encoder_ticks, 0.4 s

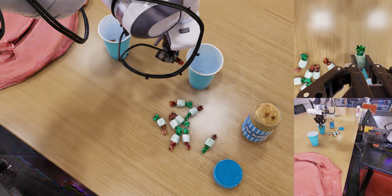R joints 7 49 -10 -91 13 142 69, 701 -18 123, 3 2 -100, 98 19 4, 18. Camera 299 -316 921, 30 30 -91, 70 -72 0
2129,2604,1931,1015,2195,3659,2830,18

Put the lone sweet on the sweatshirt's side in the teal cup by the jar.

2071,2582,1953,1088,2135,3547,2602,0
